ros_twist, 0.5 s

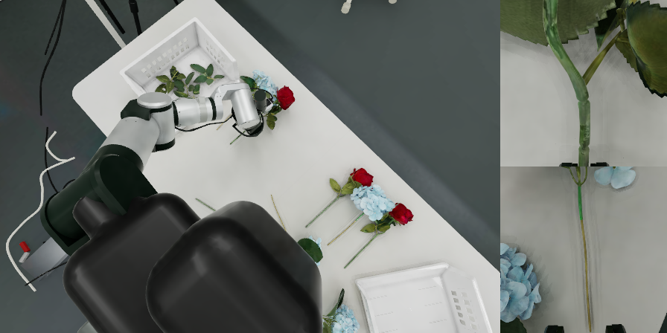R 21 -260 141, 36 -24 -90, -91 -32 -28, 23. L 390 268 52, 10 0 -99, -3 -100 0, 5. Camera 153 20 1056, 13 13 -98, 72 -69 0

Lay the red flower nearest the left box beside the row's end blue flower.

right_twist: {linear: {x: 0.000, y: 0.000, z: 0.000}, angular: {x: 0.00, y: 0.00, z: 0.00}}
right_gripper: {position: 0.024}
left_twist: {linear: {x: -0.001, y: 0.003, z: -0.024}, angular: {x: -0.01, y: -0.01, z: 0.01}}
left_gripper: {position: 0.000}
